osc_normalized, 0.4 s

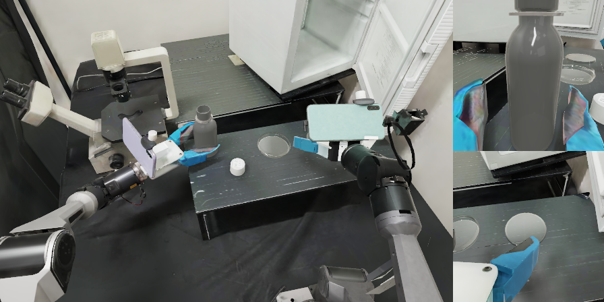R 307 -361 220, 78 -26 -57, -31 -95 1, 107. L 438 -92 203, 31 -95 0, -95 -31 1, 74. Camera -115 31 776, 63 -20 -75, -31 -95 -1

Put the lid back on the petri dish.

[0.029, -0.114, -0.037, -0.002, -0.005, -0.071, -0.60, 0.000, 0.000, 0.000, 0.000, 0.000, 0.000, -0.10]
